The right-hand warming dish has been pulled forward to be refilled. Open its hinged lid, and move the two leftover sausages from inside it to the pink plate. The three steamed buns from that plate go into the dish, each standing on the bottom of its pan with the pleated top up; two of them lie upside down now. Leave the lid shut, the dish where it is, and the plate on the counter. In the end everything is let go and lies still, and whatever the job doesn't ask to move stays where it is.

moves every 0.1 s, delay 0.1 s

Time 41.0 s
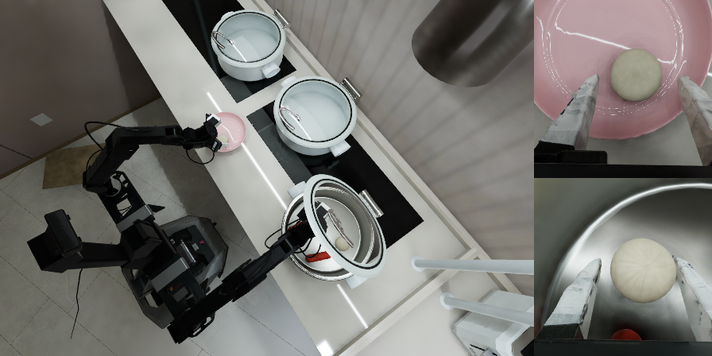C572 R553740293554562557573500431065 L453745372540580545576499435067

R491483488503501503500 L502514504
R486476481506501506500 L501506501500500501468
R484476476509502509500 L501502500500500500468
R483480473509503512508 L501500500500500500481
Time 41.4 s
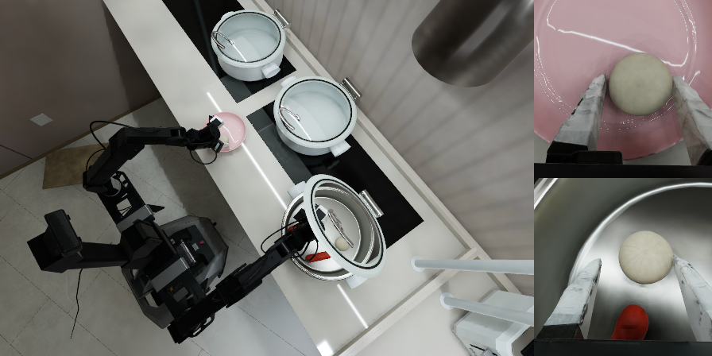C572 R548733290550561561573508432065 L454750373539580545576499435048

R481482475509502514508 L500500499500500500494
R478482479509502516500 L500500499500500500494
R476482480509502517500 L500500499500501500494
R475482484509502517500 L500490497500501499504
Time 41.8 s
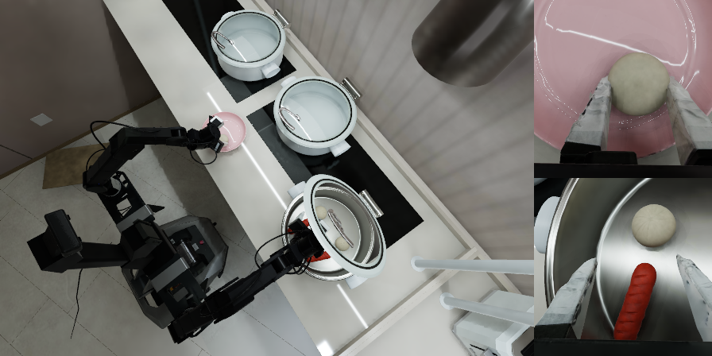C572 R539725282540561569567531433072 L454750373539581545576499435042

R475483486508502518500 L499481495
R475484490507501518500 L499473490500502496500
R476484492507501518500 L503466487500503492500
R477483496507501518500 L505465482500505489500
